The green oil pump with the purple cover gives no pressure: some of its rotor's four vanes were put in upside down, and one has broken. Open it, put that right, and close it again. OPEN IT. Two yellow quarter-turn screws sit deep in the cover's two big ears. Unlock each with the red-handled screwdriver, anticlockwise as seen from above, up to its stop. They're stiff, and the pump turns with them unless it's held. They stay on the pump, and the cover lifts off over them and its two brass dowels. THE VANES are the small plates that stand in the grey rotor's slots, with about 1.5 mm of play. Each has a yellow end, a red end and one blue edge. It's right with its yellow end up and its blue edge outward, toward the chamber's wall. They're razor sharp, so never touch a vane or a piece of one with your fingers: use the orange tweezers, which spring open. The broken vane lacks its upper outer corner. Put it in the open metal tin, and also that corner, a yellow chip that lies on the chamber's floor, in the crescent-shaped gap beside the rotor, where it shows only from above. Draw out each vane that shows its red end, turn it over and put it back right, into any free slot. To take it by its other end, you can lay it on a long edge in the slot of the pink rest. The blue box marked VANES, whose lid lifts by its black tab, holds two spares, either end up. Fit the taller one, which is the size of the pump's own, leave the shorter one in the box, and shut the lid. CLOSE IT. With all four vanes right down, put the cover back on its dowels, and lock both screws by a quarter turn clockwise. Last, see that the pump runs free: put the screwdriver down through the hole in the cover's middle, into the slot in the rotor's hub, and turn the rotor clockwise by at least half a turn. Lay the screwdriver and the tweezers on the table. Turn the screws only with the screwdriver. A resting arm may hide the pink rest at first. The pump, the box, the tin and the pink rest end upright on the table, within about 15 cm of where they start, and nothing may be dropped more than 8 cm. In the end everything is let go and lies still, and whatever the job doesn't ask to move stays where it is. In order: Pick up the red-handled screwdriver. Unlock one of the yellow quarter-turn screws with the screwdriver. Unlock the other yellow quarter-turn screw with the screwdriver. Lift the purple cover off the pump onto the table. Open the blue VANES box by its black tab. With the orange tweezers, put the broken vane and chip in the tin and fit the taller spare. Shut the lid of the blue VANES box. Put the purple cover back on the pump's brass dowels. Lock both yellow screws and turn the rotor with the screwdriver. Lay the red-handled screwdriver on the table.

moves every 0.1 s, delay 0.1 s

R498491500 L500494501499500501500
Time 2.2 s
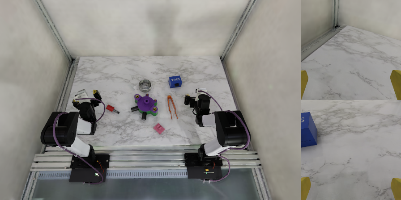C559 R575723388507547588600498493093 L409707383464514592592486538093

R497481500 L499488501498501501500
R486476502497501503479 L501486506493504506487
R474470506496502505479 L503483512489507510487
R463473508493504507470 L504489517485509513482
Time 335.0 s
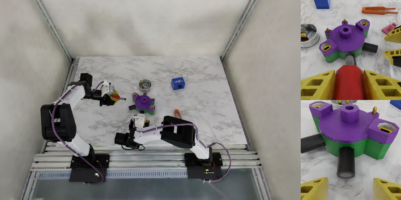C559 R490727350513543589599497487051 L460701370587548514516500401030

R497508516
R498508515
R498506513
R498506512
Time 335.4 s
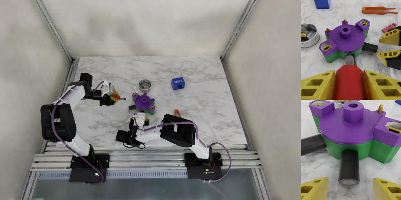C559 R489729353511543590599499488051 L460701370587548514516500401030

R500508511
R502509512
R502508511
R501506509
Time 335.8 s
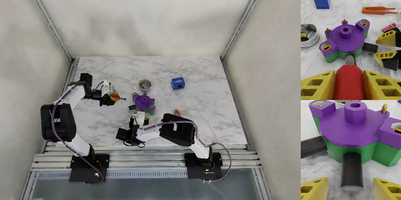C559 R489730355511542590599499488051 L460701370587548514516500401030

R500504506
R500504505
R501504505
R501504504
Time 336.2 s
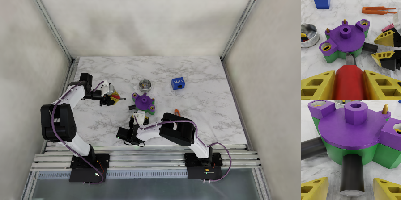C559 R489731356511542590599499488051 L460701370587548514516500401030

R501504502
R500503500
R499502499
hold
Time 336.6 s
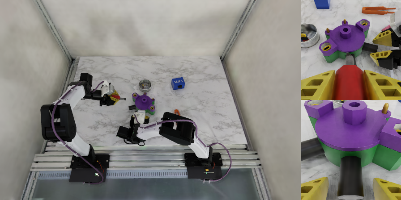C559 R489731357512543589599499488051 L460701370587548514516500401030

hold
hold
hold
hold
R500500500500500500460 L500500500485491498490
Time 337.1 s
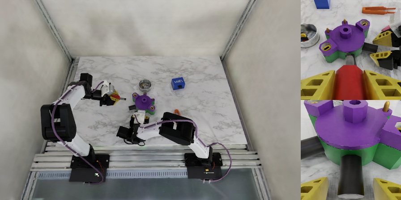C559 R489732357512544589599499488051 L460701370587548514516500401030

R500499500500500500460 L500500500469483496490
R500499500500500500468 L500500500456476494490
R499499500500500500475 L500500500450472493490
R499499500500500500475 L500500500446470492490
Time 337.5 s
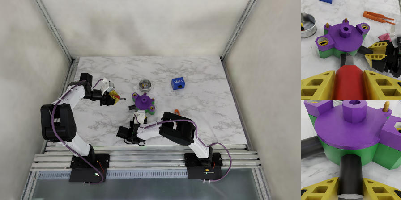C559 R489732357512544589599499488026 L460700370587548514532468411030

R500499501500500500475 L500500500444469492490
R500499500 L500500500444469492490
R499500500 L500500500443469492490
L503499504456476498490
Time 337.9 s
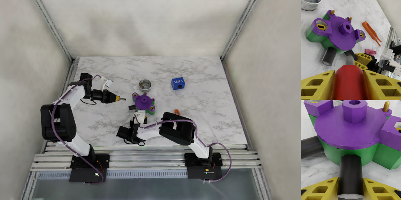C559 R489732357512544589599499488026 L460700370586549513548427452030

L507498507469484505490
L509496515477490513490
L512497520481493518490
L511502521481494522490
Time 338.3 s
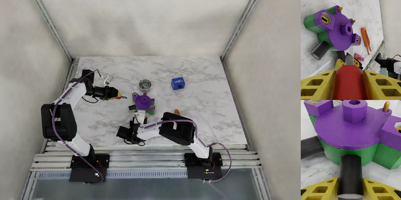C559 R489732357512544589599499488026 L463697375582556511557421476030

L509506518480493525490
L507508515481492528490
L506508513483492529490
L505508510485491530490
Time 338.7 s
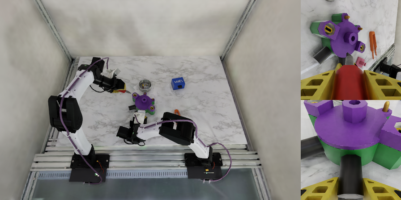C559 R489732357512544589599499488026 L469695382568573505573433488030

L503509510486491531490
L502510508488490532490
L501510508490489532490
L500510506494488533490
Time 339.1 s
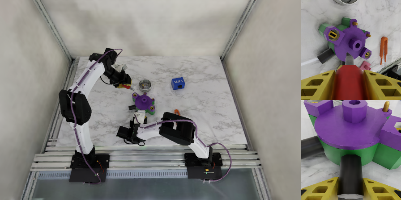C559 R489732357512544589599499488026 L475694387548588501588452497030

L500509506497488533490
L499509506502487532490
L499510506507487530490
L494521505504488527490
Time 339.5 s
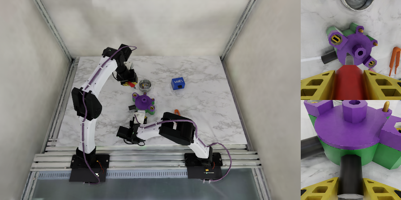C559 R489732357512544589599499488026 L480694388525597505597475503030

L491528507501490524490
L488527510500492519490
L487527508499494515490
L488522506499496512490
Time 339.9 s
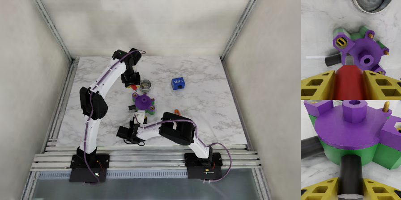C559 R489732357512544589599499488026 L480701389511599504599489509030

L490519504499497510490
L491521504498498509490
L493522502498498509490
L494521502498499509490
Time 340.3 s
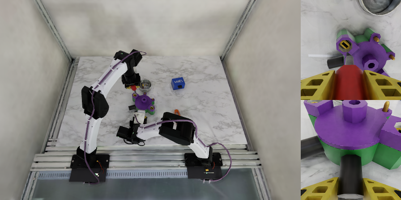C559 R489732357512544589599499488026 L480704389509600503599491510030

L495521501499499509490
L496522501499500509490
L497522500499500509490
L496519502500500508490
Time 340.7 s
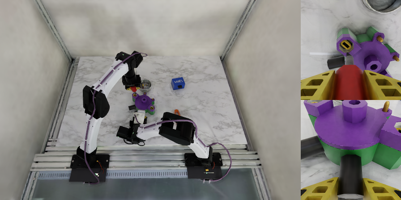C559 R489732357512544589599499488026 L480706388507600501599493509030

L495517504500499508490
L494514505501499507490
L495513506501499507490
L495511506502499507490
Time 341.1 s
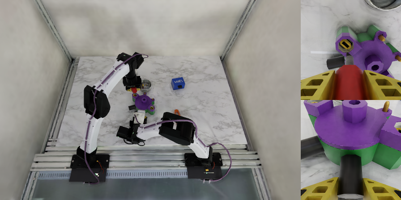C559 R489732357512544589599499488026 L481707388506600499599494509030

L495511506502499507490
L495509505502499506490
L497505504502499504490
L498502503
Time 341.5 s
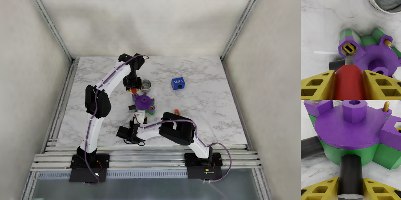C559 R489732357512544589599499488026 L480710389501600500600499510030

L499501501
hold
hold
hold
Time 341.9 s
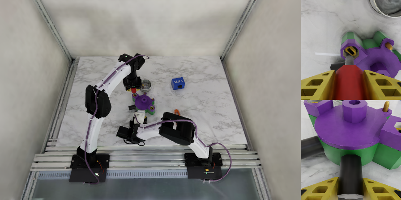C559 R489732357512544589599499488026 L479710389500600501599500510030

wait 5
L501501500
L503500501500500499490
L503499501
L502498502
L502496502
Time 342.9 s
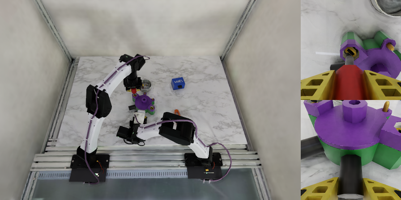C559 R489732357512544589599499488026 L479711389499600500599500510030

L502496502
L502496502
L502496502
L502496502
L502496502
L502496502
L501497501
hold
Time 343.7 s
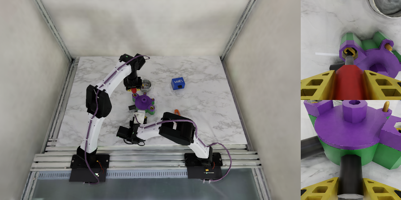C559 R489732357512544589599499488026 L480710390500600502599500510030

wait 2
L500500498
L500500496498500500490
L500500496
L500500496
L500500497
L500500497
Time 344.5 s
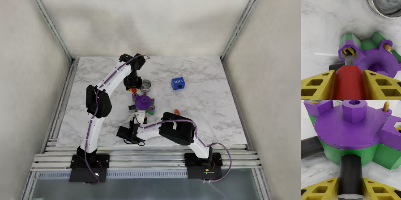C559 R489732357512544589599499488026 L480710390501600501599499510030

L500500497
L499501496
L499501496
L499501496
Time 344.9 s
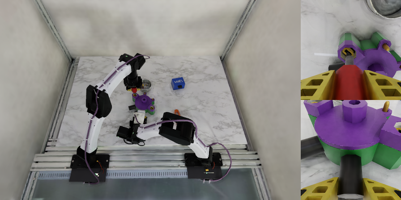C559 R489732357512544589599499488026 L480710390501600502599499510030

L499501496
L499501497
hold
hold
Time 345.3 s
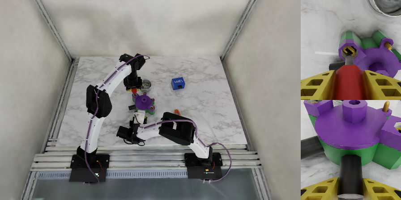C559 R489732357512544589599499488026 L480710389500600500599500510030

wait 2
L499500497499500500490
L499500497
L499501498
L499503498498500501490
L499506498
L499507499
L500510500497500501490
L500513500497500502490
L499513500497500502490
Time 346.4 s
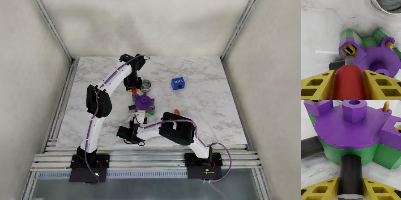C559 R489732357512544589599499488026 L480712388499600498599501510030

L500508500
L500508500
L500508500
L500508500
L500508500
L500508500
L500508500
L500508500
L500502501500500500490
L500496500502501500490
L500491500503502499490
L500485501505502499490
L500486501505502499490
L500486500505502499490
L501486500504502499490
L501486500504502498490
L501486500504502498490
L500486500504502498490
L500486500504502499490
L500486501504501498490
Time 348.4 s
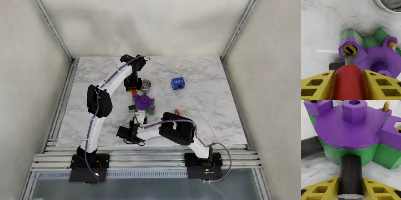C559 R489732357512544589599499488026 L480712387499600497600501510030

L500487503504501498490
L499489503504501499490
L499494503
L499499503
